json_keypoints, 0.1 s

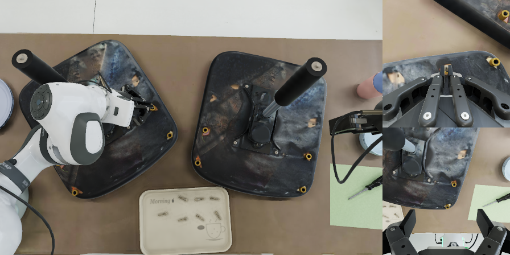R 530 -345 344, -5 -2 -100, 2 -100 2, 88. L 636 144 114, 20 -46 -87, -91 -41 0, 9. Camera 450 15 874, 15 -1 -99, 1 -100 1
{"right": {"points": [535.3, -342.8, 464.1, 528.4, -291.0, 343.4, 530.8, -398.6, 345.2]}, "left": {"points": [611.6, 199.0, 217.8, 622.8, 138.3, 113.9, 649.2, 150.3, 113.8]}}

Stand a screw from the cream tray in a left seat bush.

{"left": {"points": [611.7, 199.3, 212.7, 626.6, 140.7, 108.5, 644.9, 148.8, 108.5]}}
